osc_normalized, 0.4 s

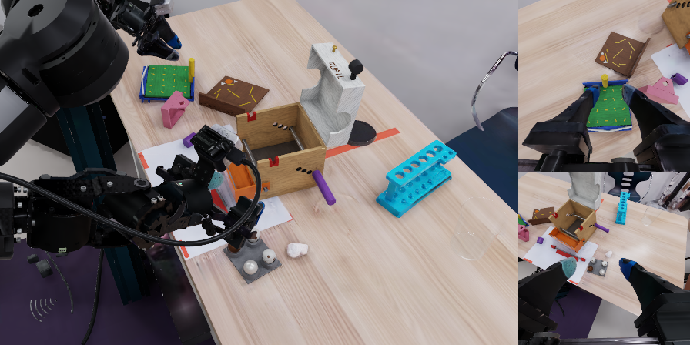R 162 -199 218, 74 34 -58, 41 -91 -1, 69. L 244 341 101, 67 -30 -68, -44 -90 -3, 35. Camera -18 -644 771, 29 62 -73, 91 -43 0

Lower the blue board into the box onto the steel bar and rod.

[0.000, 0.000, 0.000, 0.000, 0.000, 0.000, -0.48, 0.037, 0.029, -0.048, -0.034, -0.010, 0.043, 0.23]
